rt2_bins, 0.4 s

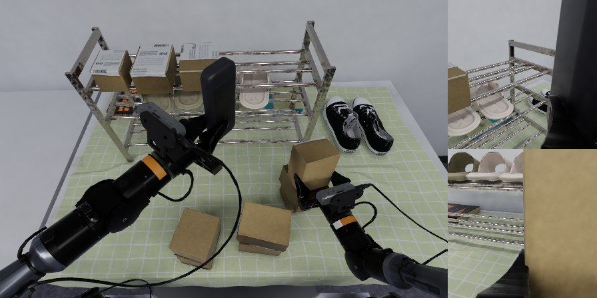R 306 -208 192, 95 29 -6, 29 -96 0, 81. L 293 33 416, 73 -68 -1, -68 -73 1, 24. Camera -5 7 749, 58 3 -82, 0 -100 -3

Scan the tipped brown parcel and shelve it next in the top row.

0 127 128 123 126 133 128 13 128 128 128 128 128 128 255
